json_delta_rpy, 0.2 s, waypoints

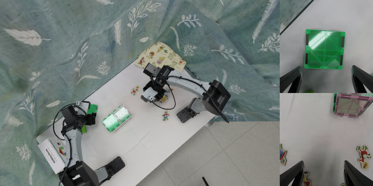R 205 -130 109, -18 53 -83, 96 27 -4, 62. L 339 222 46, 23 -26 -94, -65 -76 5, 76. Camera 126 -4 1091, 13 -9 -99, -58 -82 0

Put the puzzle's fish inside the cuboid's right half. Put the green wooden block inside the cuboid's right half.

{"right": {"position": {"x": 10.3, "y": -30.1, "z": 12.0}, "rotation": {"roll": -7.3, "pitch": -6.6, "yaw": 4.4}, "grip": 0.52}, "left": {"position": {"x": 10.8, "y": 10.4, "z": 47.4}, "rotation": {"roll": 2.3, "pitch": -2.5, "yaw": 3.3}, "grip": 0.67}}
